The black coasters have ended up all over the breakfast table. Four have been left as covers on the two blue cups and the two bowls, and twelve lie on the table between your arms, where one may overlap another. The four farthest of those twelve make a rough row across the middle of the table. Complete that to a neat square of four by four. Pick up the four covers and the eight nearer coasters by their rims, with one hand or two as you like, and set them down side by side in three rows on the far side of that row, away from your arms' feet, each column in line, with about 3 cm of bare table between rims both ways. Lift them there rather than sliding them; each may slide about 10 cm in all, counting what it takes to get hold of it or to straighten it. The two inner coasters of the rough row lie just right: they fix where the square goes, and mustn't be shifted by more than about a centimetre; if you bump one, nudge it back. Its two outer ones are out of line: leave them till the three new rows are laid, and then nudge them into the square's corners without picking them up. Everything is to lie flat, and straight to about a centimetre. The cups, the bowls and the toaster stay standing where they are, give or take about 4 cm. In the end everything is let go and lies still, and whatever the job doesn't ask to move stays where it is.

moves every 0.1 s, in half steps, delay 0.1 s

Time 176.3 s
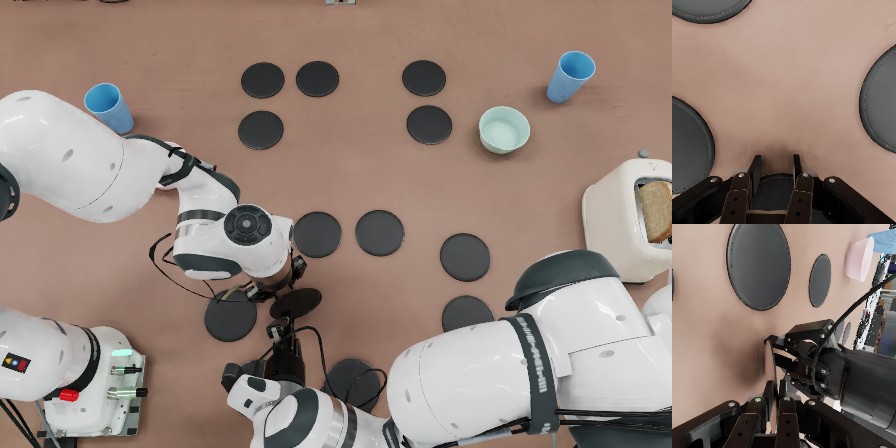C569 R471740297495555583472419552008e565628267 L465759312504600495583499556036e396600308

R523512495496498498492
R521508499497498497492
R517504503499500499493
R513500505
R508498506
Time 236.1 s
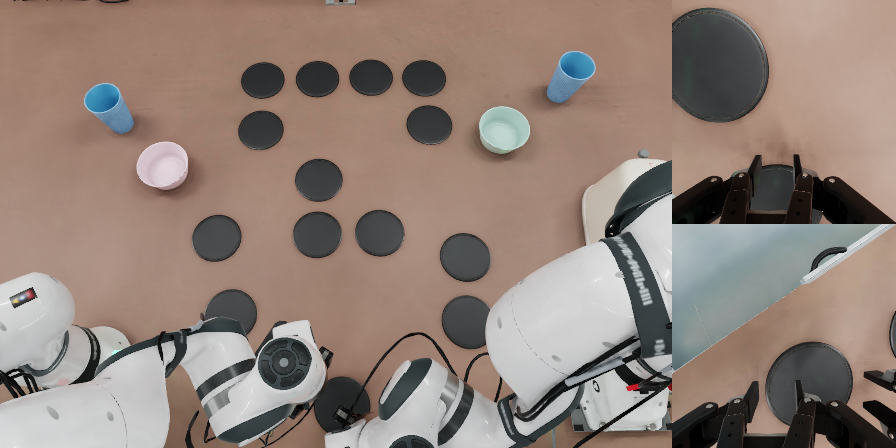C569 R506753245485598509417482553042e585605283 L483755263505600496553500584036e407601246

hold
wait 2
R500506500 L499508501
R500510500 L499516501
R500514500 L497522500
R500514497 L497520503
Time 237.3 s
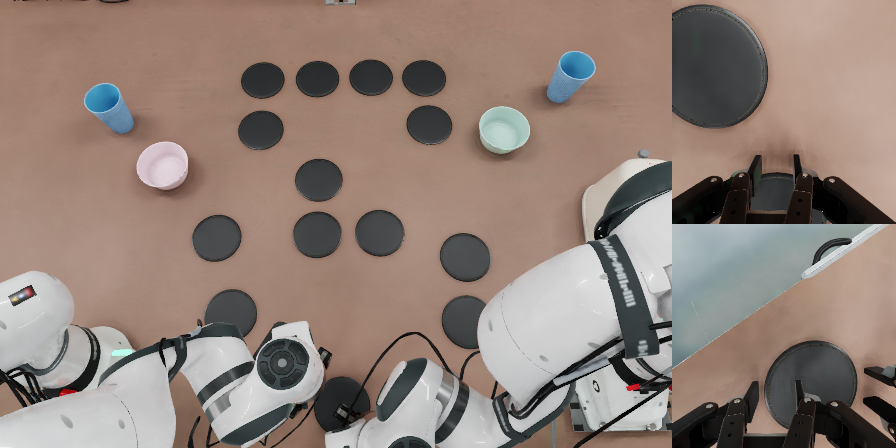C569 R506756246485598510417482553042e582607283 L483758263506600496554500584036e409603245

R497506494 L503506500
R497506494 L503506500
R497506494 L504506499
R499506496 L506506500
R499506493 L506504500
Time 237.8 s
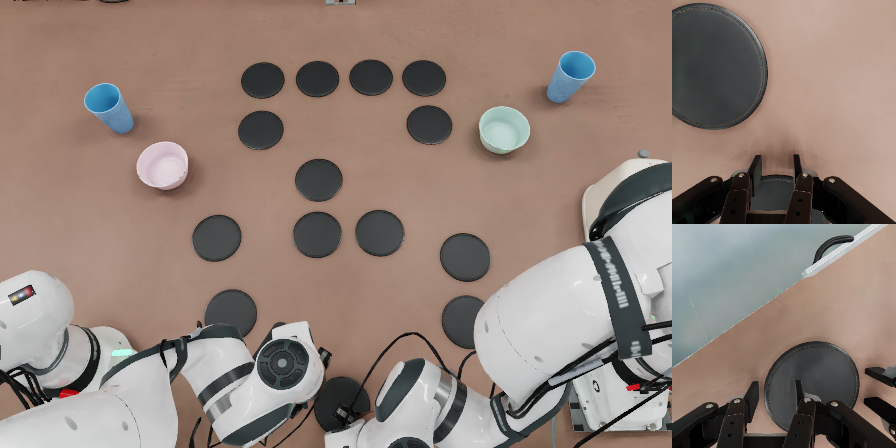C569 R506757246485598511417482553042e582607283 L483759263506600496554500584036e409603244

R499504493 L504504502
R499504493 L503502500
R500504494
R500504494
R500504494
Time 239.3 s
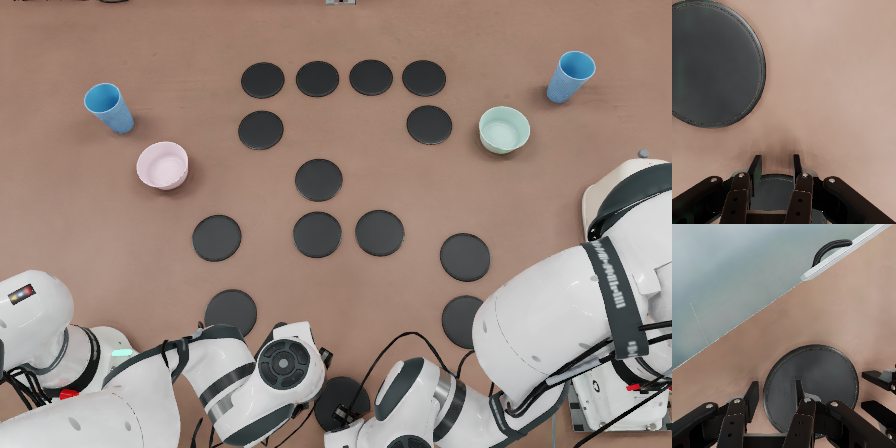C569 R505757246484598509417481553042e581608283 L483759263506600496554500584036e410604244

R494502511
R488502514
R500500500
hold
R509500495
R509500495
R508502500
R506504506
R501504507
R498504510
R495504513
R491504514
R488504517
R485504517
R487504515
R488504514
R491504511
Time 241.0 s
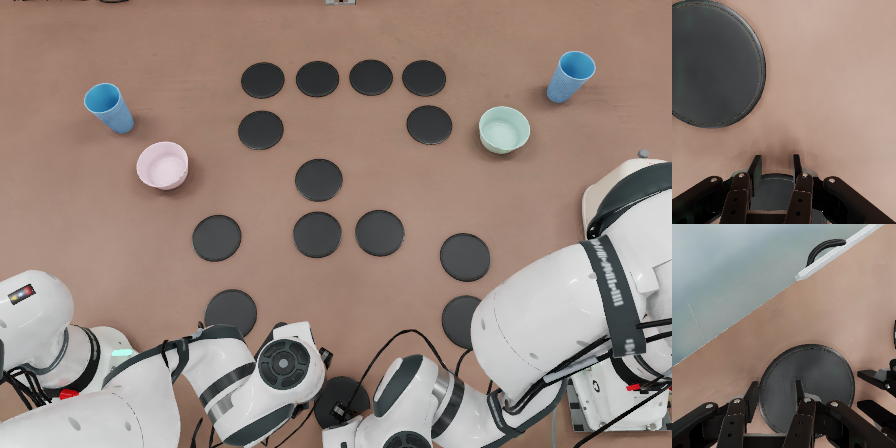C569 R504757246483598509418481554042e581608283 L483759263506600496554500584036e410604244

R493504513
R494504511
R494504511
R494504511
R496504510
R496504510
R498504507
R498504507
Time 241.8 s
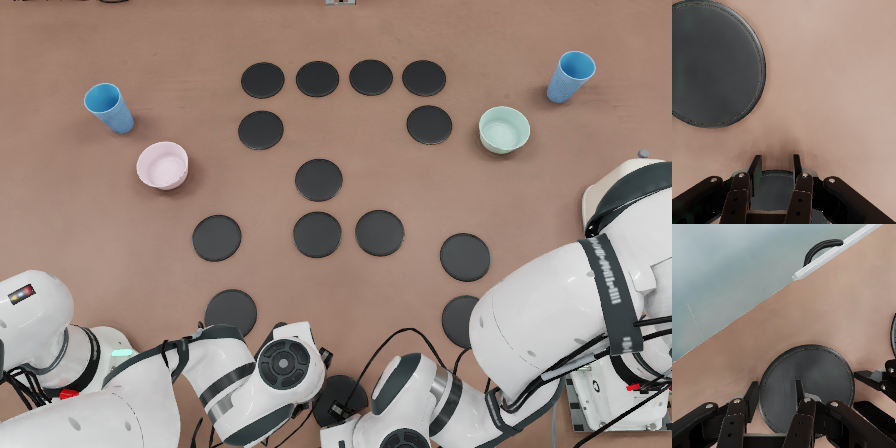C569 R503757247483598509417481553042e581608283 L483759263506600496554500584036e410604244

R498504507
R498504507
R498504507
R498504507
R498504507
R498504507
R498504507
R498504507
R498498507
R498492507
R498480507501500499500
R497468508503502500500
R496456510507500502500
R493444510513500505500
R493444510513500505500
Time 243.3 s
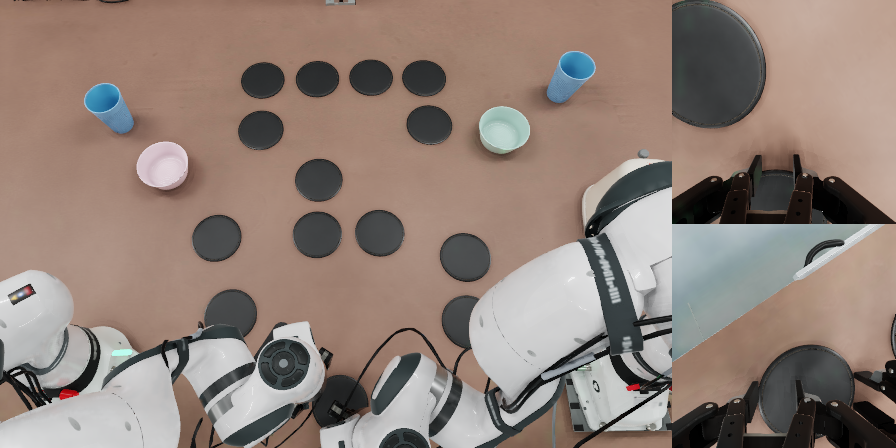C569 R503757247484598510417481552042e581608283 L483759263506600496554500584036e410604244

R493446510513500505500
R494448511510500504500
R494448511508500506500
R494450511508502506500
R494450511508502506500
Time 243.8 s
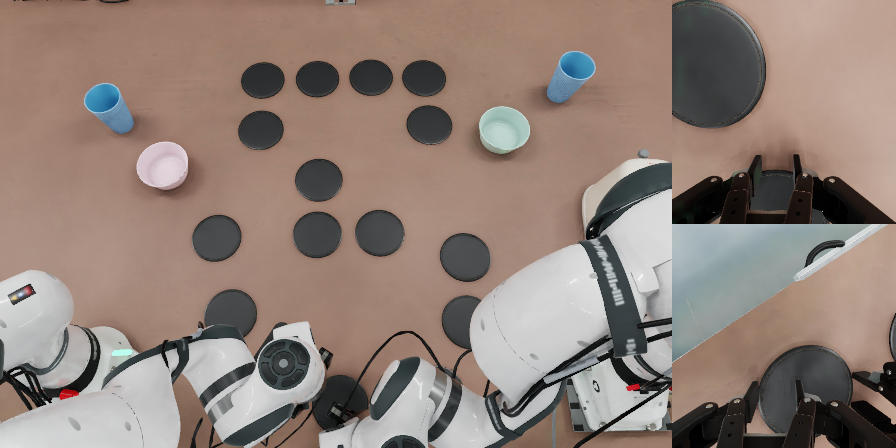C569 R503756247484598512416480551042e582607283 L483759263506600496554500584036e410604244

R494452511507502504500
R494456511506502506500
R494466511504500504500
R494478511
R496490510
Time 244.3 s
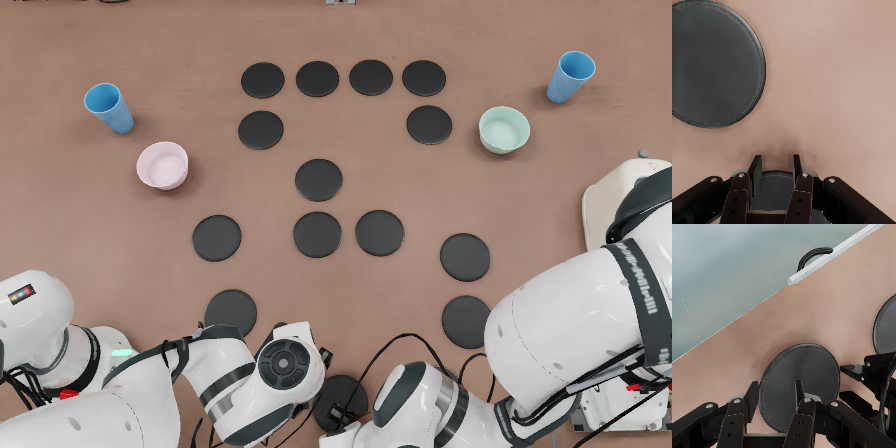C569 R503750247481597514417477551042e585605281 L483759263506600496554500584036e410604244

R497502508
R498508507
R500510506
R498510504
R498510504
R498510504
R498510504
R498510504
R498510504
R498510504
R493504507509500495500
R488498508519500493500
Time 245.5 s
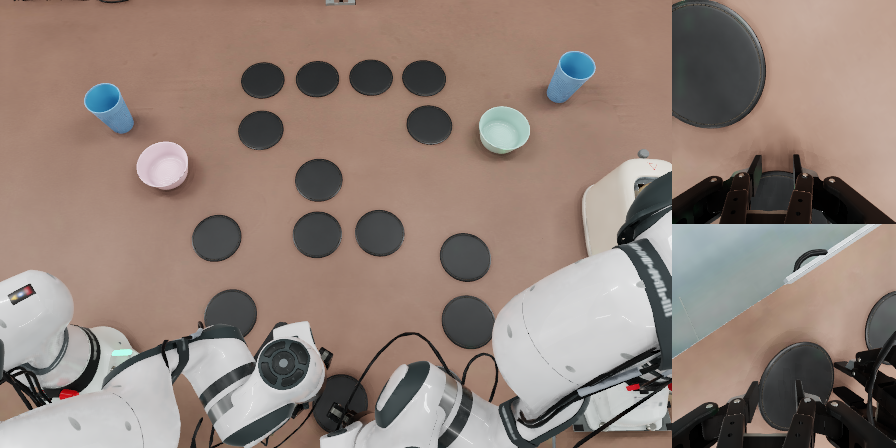C569 R503749248482597515417476551042e586604280 L483759263506600496553500584036e410604244

R483494508529498489500
R473490504533496491500
R467494501534498487500
R465504498534500484500
R466518496532512484500
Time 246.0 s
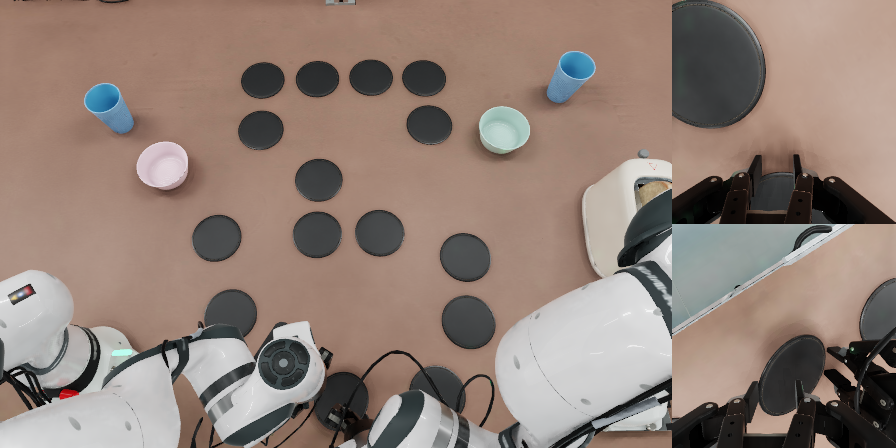C569 R503744251488592537415471544042e585605275 L483759263506600496553500585036e410604244

R469532494530522485500
R473542495526534489500
R473546495523544495500
R475546497522546506500
R473542498522544515500
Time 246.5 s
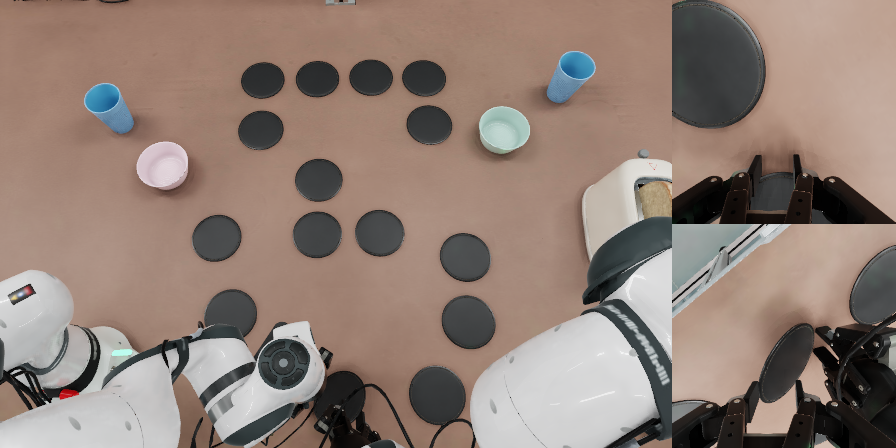C569 R501741254503583556423466554042e579611268 L483759263506600496553500585036e410604244

R478538494525532526500
R486534486526522533500
R491528479525510535500
R494524476520500533500
R495524480516494532500
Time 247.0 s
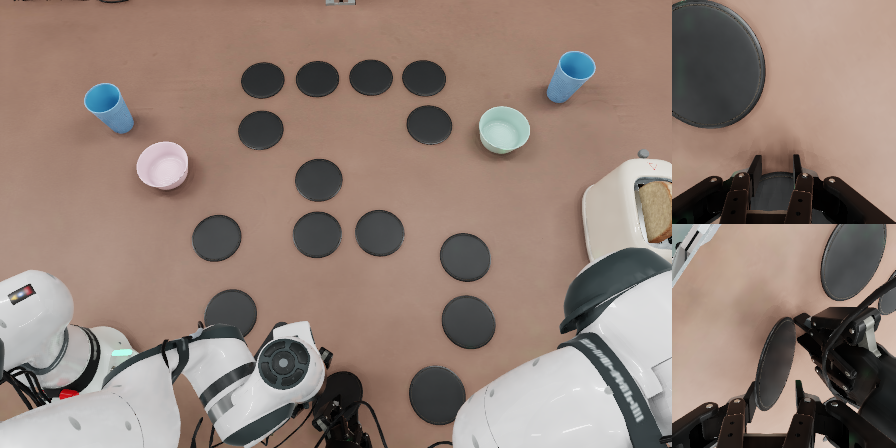C569 R500741254499575566436449557042e576615263 L483759263506600496553500585036e410604244

R498524486515492530500
R502522487516486537500
R503516486517480544500
R508514482515478541500
R512512480510476537500
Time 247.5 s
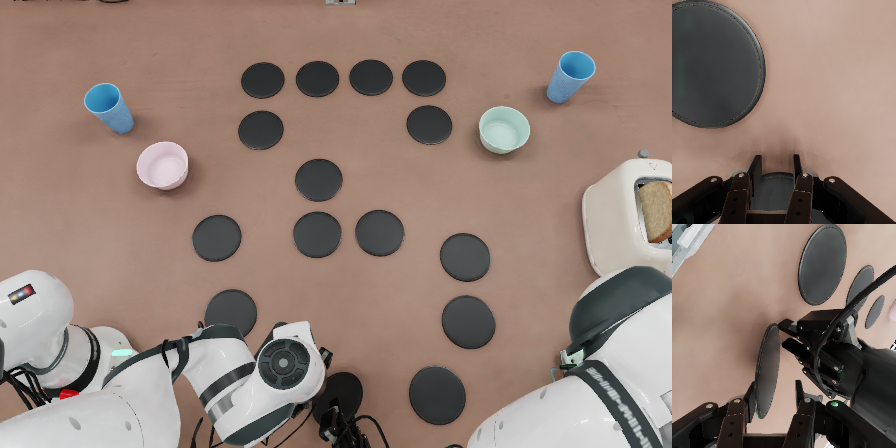C569 R498741254481564574445430546042e577614259 L483759263506600496553500585036e410604244

R512510480508476531500
R508510482505476528500
R509514483501482521460
R508518482497486514460
R508520482496490510460
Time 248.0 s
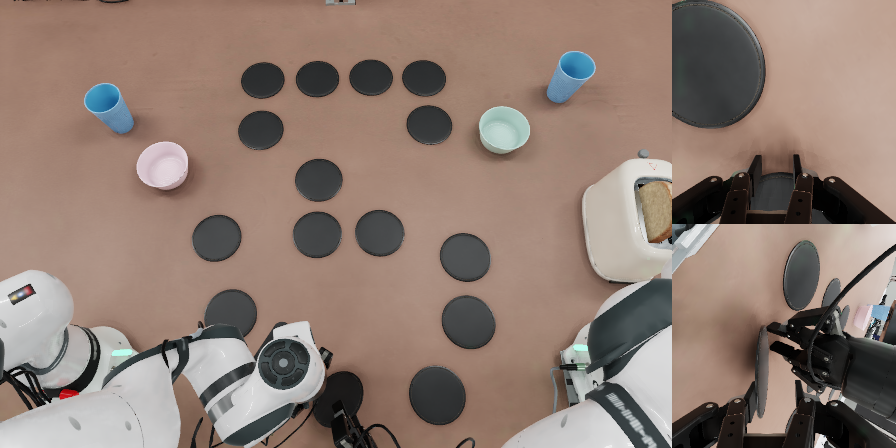C569 R499739254467556576451421536026e580612256 L483759263506600496553500585036e410604244

R505520482494492508474
R503522480494492508489
R502520482494492508493
R498514486496492507493
R493508490497494506493
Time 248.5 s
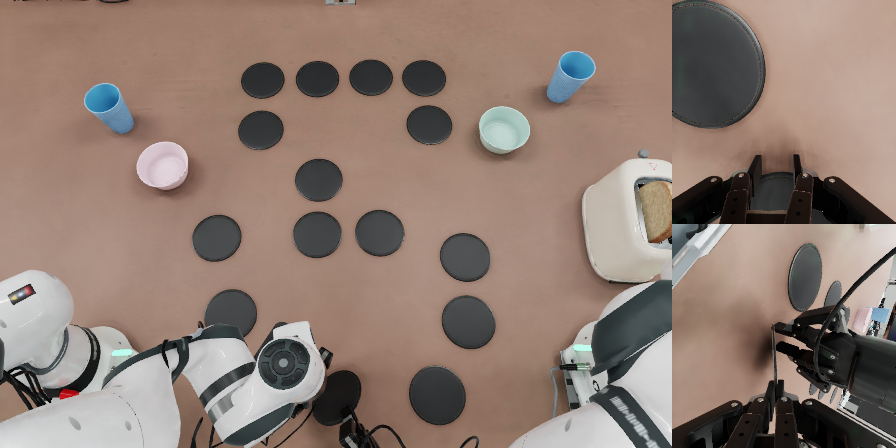C569 R500741252464556574451421537006e581612256 L483759263506600496553500585036e410604244

R492502494
R489500497
R489498497
R489498500
R489498500
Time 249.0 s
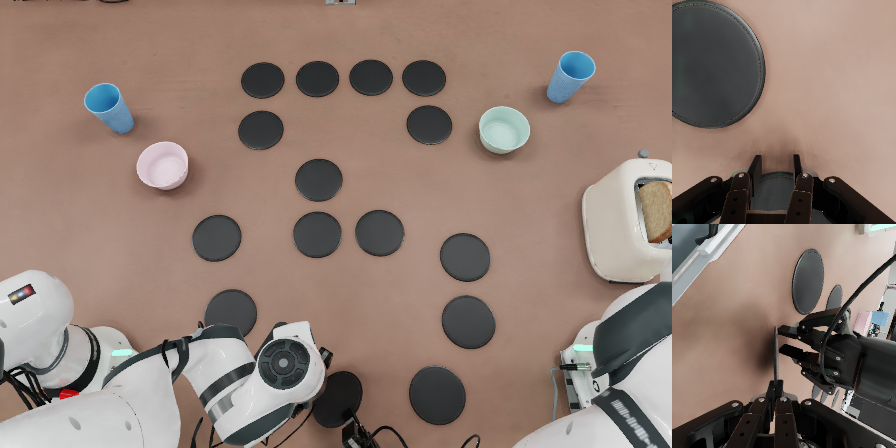C569 R501742251462557573452420537005e581612255 L483759263506600496553500585036e410604244

R489496500
R489496500
R489496500
R489496500
R489496500
R490496501
R490496501
R490496501
R490496501
R490496501
R490496501
R490496501
R490496501
R490496501
R490496501
R490496501
R490496501 L500496500
R490496501 L499492501
R490496501 L497486503
R490496501 L496482504
R490496501 L496482504
R490496501 L496482504
R496484498 L497482503
R502474496 L496482501
R511448497501504501495 L496482501
R524422499500508503495 L496482501
R539412521500512503495 L496482501
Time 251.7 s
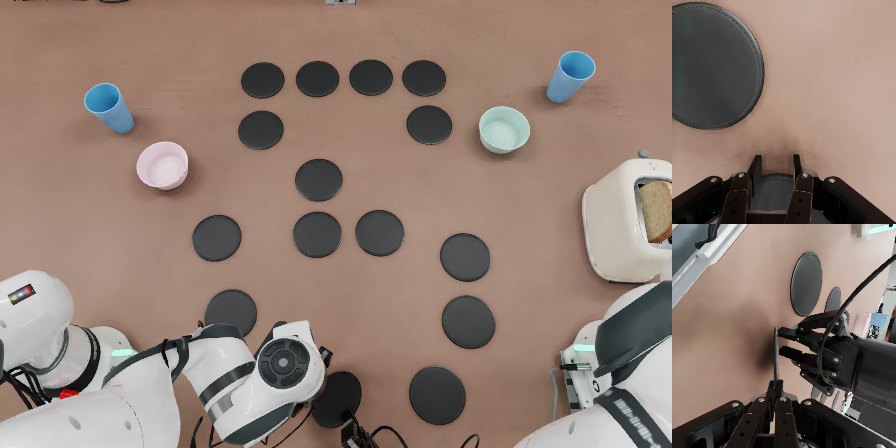C569 R500740251461557573453420537005e583610256 L483759263506600497554500584036e410603244

R554410545501516501495 L497482500
R561432550501516499495 L499482499
R568460571502518496495 L497484491
R569480589500520494495 L493488484
R571494606500522494495 L492492480
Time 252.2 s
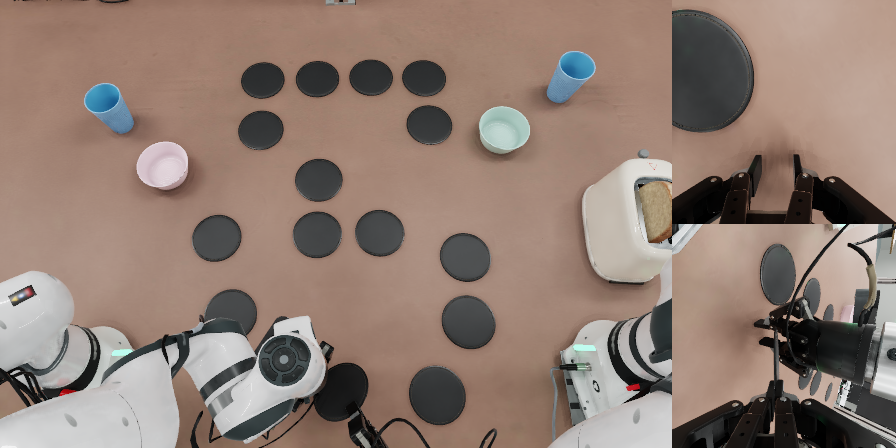C569 R504728256461556573458418539005e592603259 L483758266506600499553498585036e409603245

R563500595500522494495 L494492476
R563502601502524496495 L501486477494498500500
R560504598499522496495 L507482485494496500500
R561506608500524497495 L513478493496496498500
R553506590499520496495 L516480499
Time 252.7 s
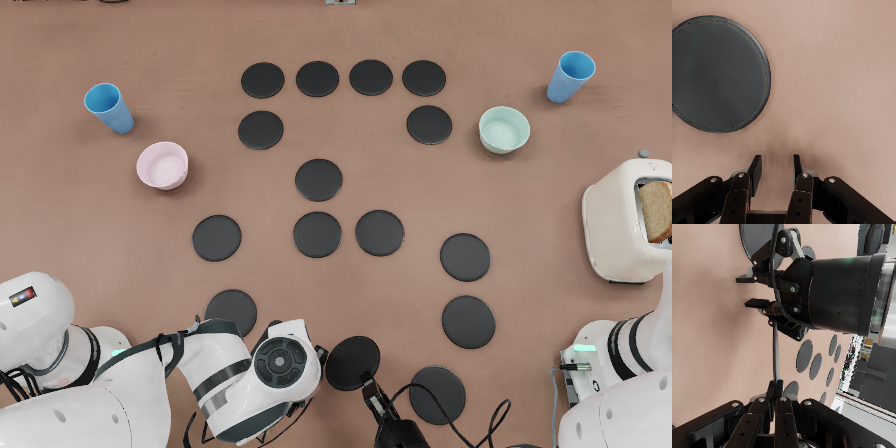C569 R511727272467555577462418542005e596599263 L481756262505600496552501585036e407601246

R553506585497518497495 L517478512497490500506
R553506576497514500495 L515478524498484504506
R556504582497514500495 L516476532497480506506
R551504565497512500495 L515482530498484504500
R551504568497512500495 L520484530497482503500
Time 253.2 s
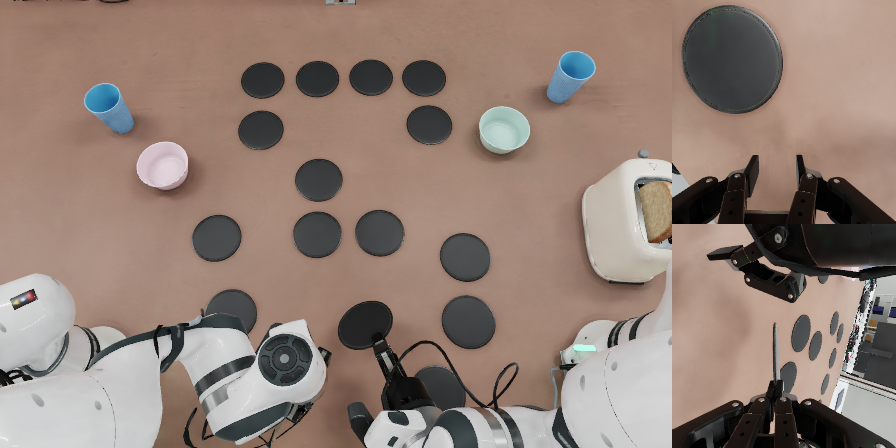C569 R516728288473555579466418546005e599596267 L484751261504600493546505589042e404599249

R552502572497514500495 L526484530497478506500
R555502583497514500495 L532482533497474506500
R548502568497512500495 L529488533498478504500
R548502570497514500495 L533490535498478504500
R549502572499514501495 L533492538497476506500
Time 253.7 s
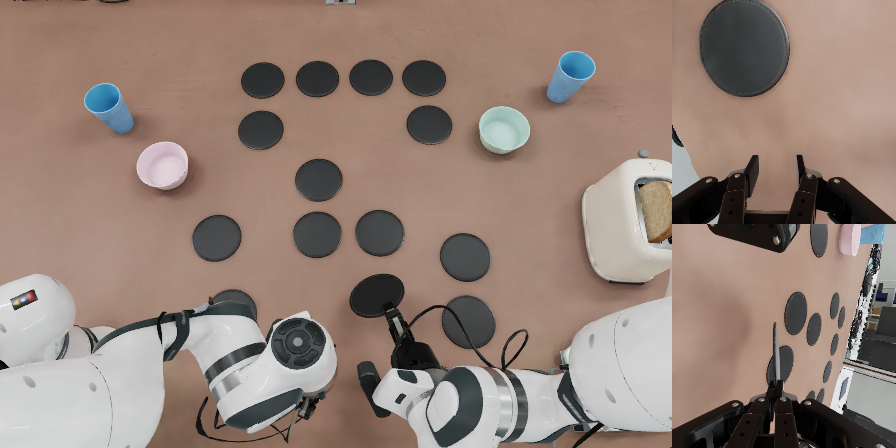C569 R522728302478556580470418549005e603594271 L487747262503599489534510594042e404598250

R552502580499514501495 L539490541496472507500
R545502565499512501495 L536496543498478504500
R546502566497514500495 L538498546498476504500
R548500570499514501495 L540500545500474506500
R549500580499514501495 L543500545498472507500
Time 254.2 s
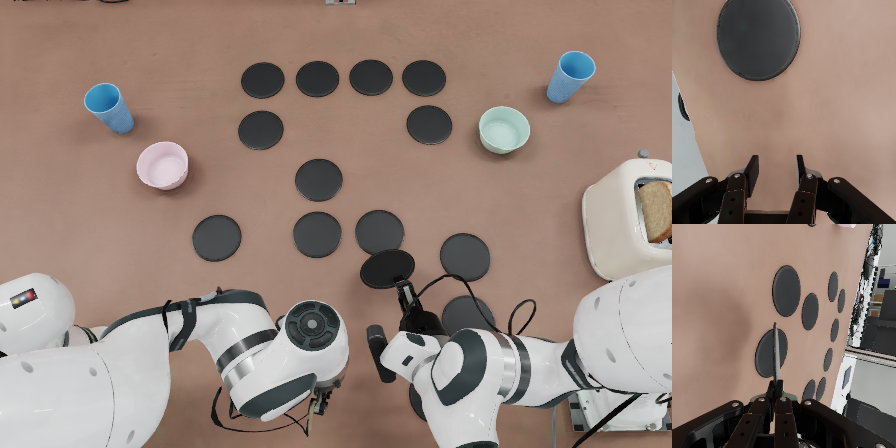C569 R527728315482556581475418551005e605593275 L492743263502599484520515597042e405598252

R545500565499512501495 L540504545500478506500
R545500568497514500495 L538508546500478506500
R545500570499514501495 L538512546501478504500
R549498580499516501495 L540512545500476506500
R542500565499514501495 L537516542501482504500
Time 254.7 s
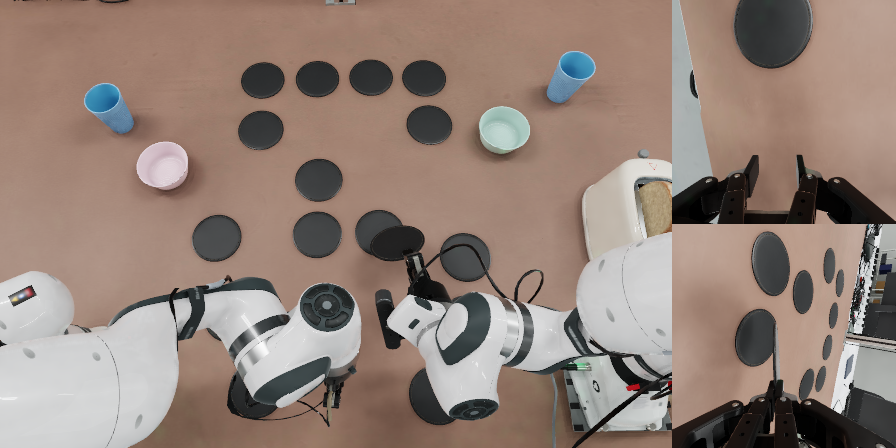C569 R533729330486556582479418553005e607592278 L496739265502598480507520598042e406598253

R544500566499514501495 L533518540503484503500
R544498569497514503495 L529520539503486503500
R546498580497514503495 L527520537503488503500
R542498565499512501495 L526520536503490503500
R542498568499514501495 L523522536504492502500
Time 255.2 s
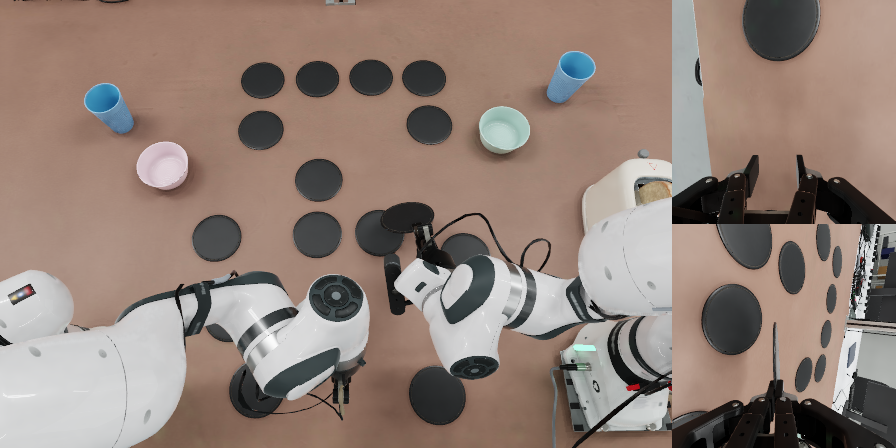C569 R539729344491557582484418555005e608592282 L498738266501598479501521598042e407599253

R541498569500514503495 L522522534504494502500
R543498577500516503495 L518524533504494502500
R537500565499514501495 L518524533504494502500
R537500567499514501495 L518524533504494502500
R534500573498514504495 L515524533504496502500
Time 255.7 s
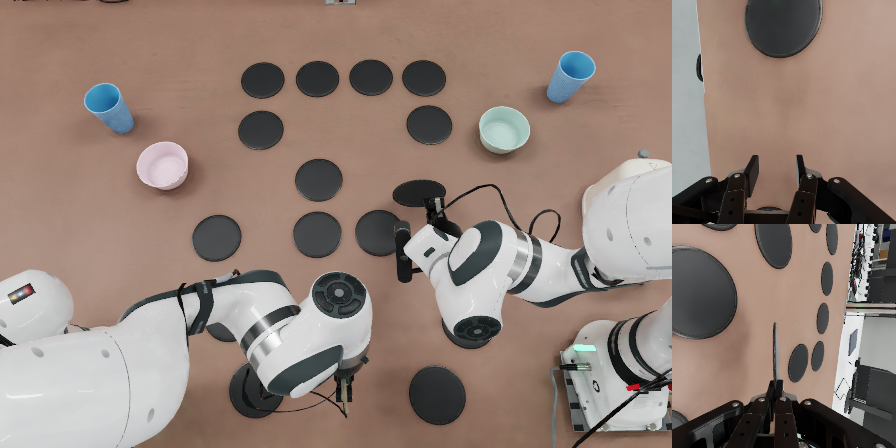C569 R546729358496557582489418556005e610592286 L500738267502598478498522598042e409601252

R533500584498516504495 L508524526
R527500571500514503495 L502520517504502502500
R525510570499514501495 L497514508
R520520564500512500495 L497506500
R518526563500512500495 L497498497e496500493
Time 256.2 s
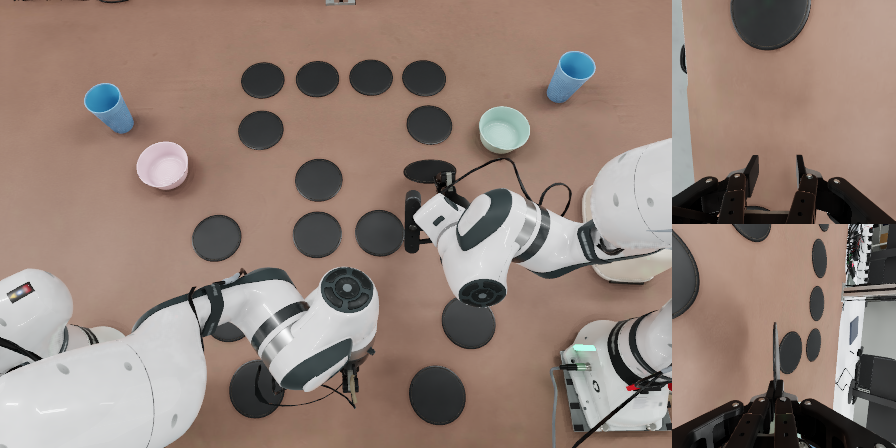C569 R551728369499558582495418557005e611592289 L501742271501598481497519598042e412603249

R513530554500512500495 L497494494e493498496
R509540544500510500495 L497494494
R503546535500510500495 L497496497
R501550530499508499495 L497496497
R499548525500508497495 L496498498
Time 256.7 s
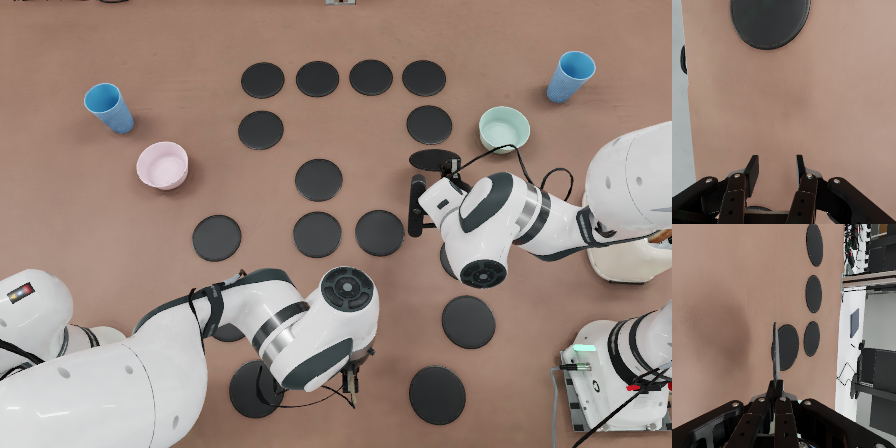C569 R554731375501558582498418558005e608593292 L501741270501598480498520598042e412603249

R499544525500508497495 L494500500
R498536521501506499495e464522532 L494502500
R498534518501506499495e467520529 L494502503
R498534516501506499495 L494502503
R497536514501506499495 L496502501
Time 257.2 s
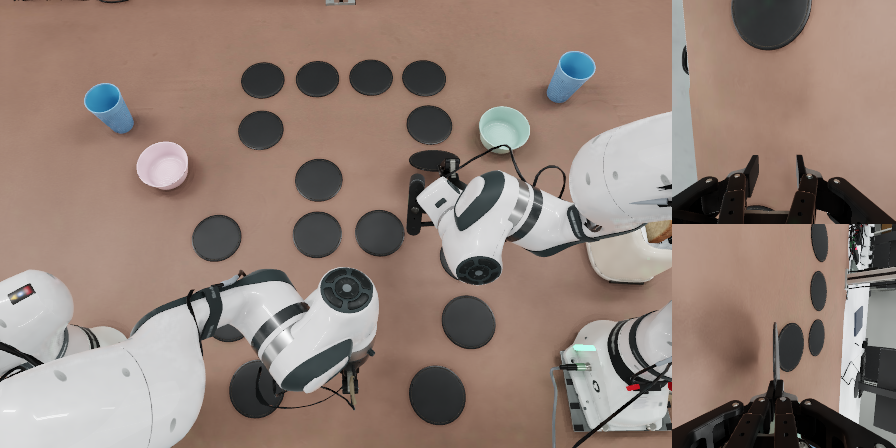C569 R554735377502558581498419558005e605595295 L501741270501598480498520598042e412603248

R493532510501506499495
R493530507
R493524507
R494522508
R494520508
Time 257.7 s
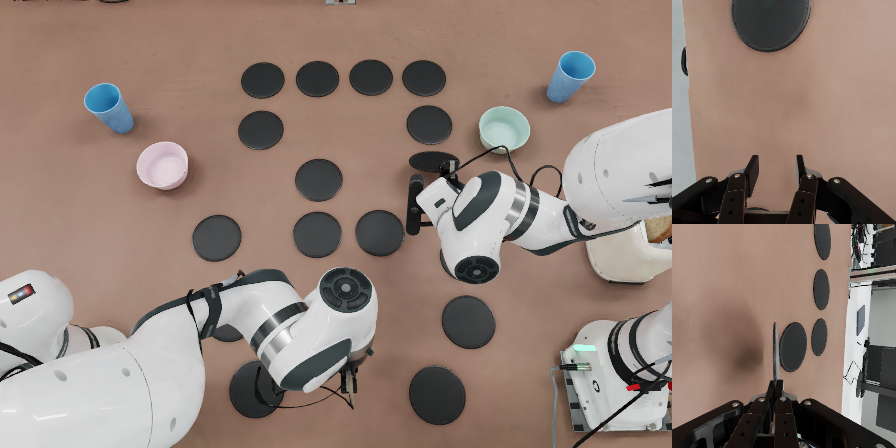C569 R554736377502559581499419559005e603596296 L500741270501598480498520598042e412603248

R496520510
R497518508
R500514506
R500508503
hold
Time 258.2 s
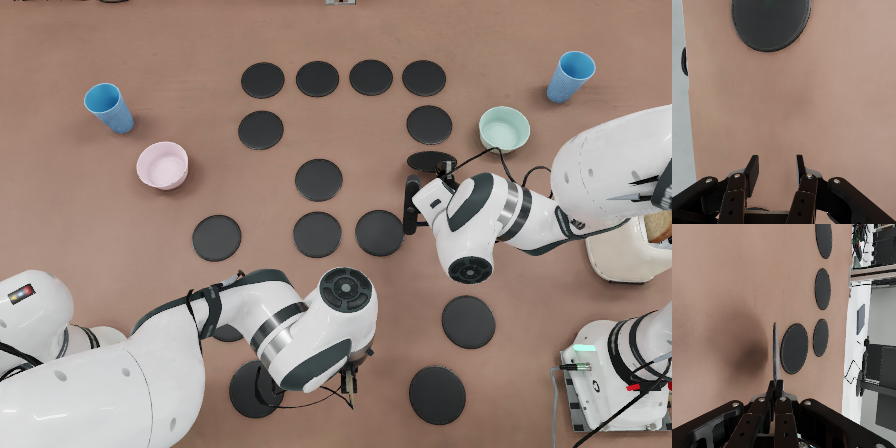C569 R553739379503558582499418558005e601598298 L500741270501598480498520598042e412603248

R504496499
R506494497
R506494497
R504494496
R503492497
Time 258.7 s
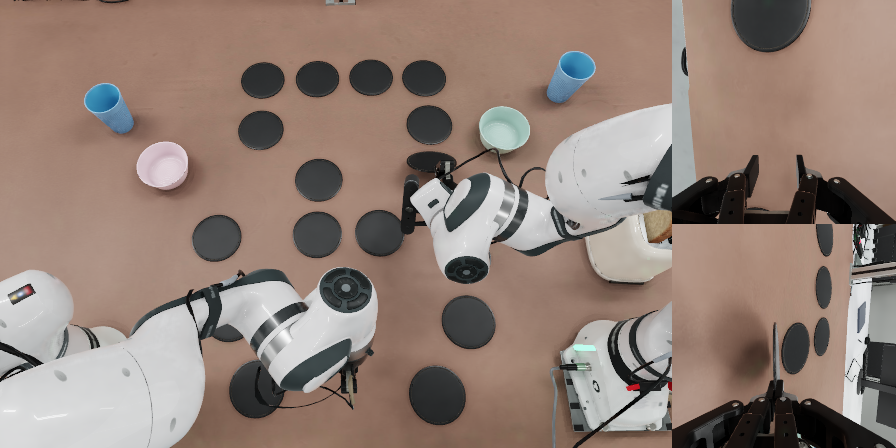C569 R553740379505558581500418558005e600598298 L500741270501598480498520598042e412603248

R503492497
R503492497
R503492497
R523492495
R541492491500498497495
R540504492
R531516495
R517520500
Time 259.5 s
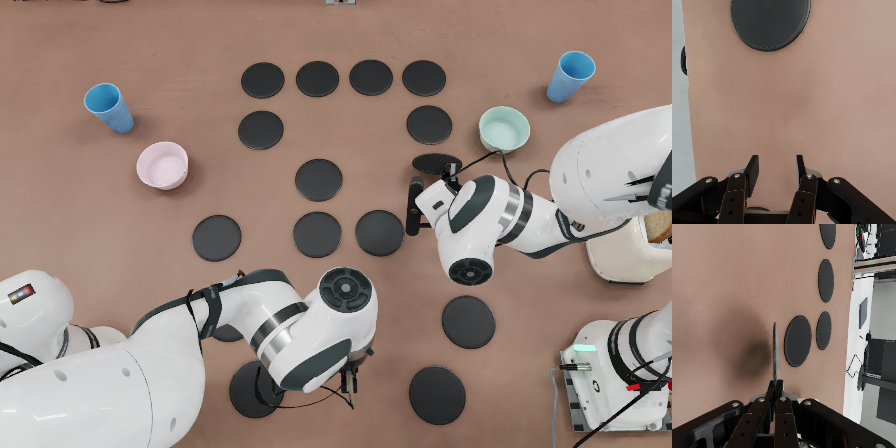C569 R558741377507558581499419558005e600598298 L501741270501598480498520598042e412603248

R508522503
R503522506
R503524506
R501526507
R501526507
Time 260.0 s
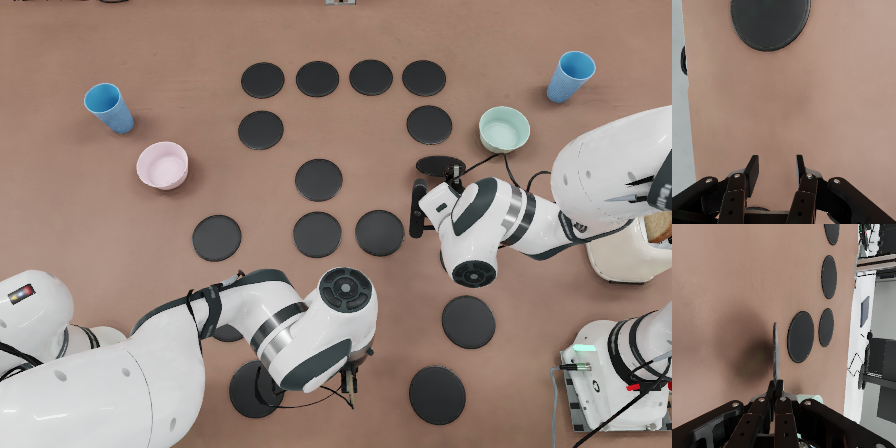C569 R559742377507558581499419558005e600598298 L501741270501598480498520598042e412603248

R500524506
R498522507
R497518508501496501517
R497516508501496501517
R497522500501496501517
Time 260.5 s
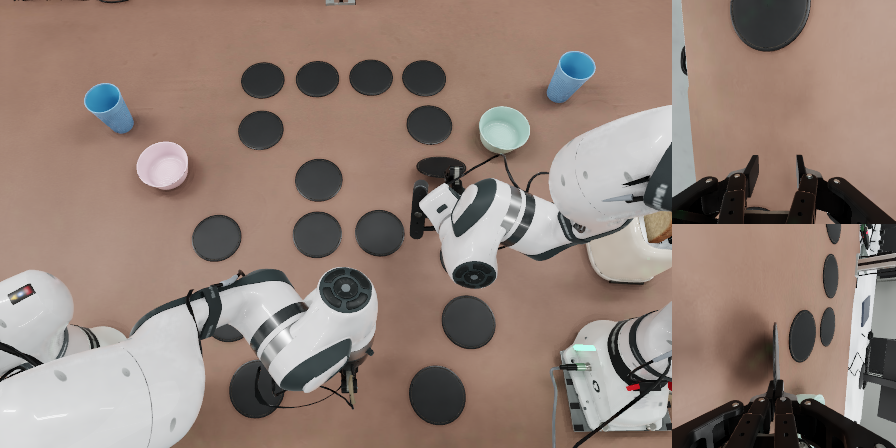C569 R559742377506558581499419558014e600599298 L501741270501598480498520598042e412603248

R499526490501496501507
R500530480
R498530474
R495528469
R494526464
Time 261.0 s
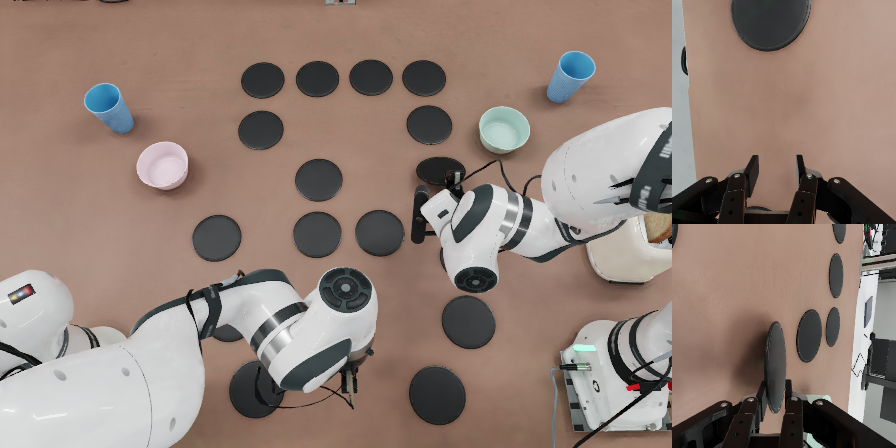C569 R560746375506558581499419558022e597600299 L501741270501598480498520598042e412603248

R495526463
R497524465
R498514460
R501502458
R501474455
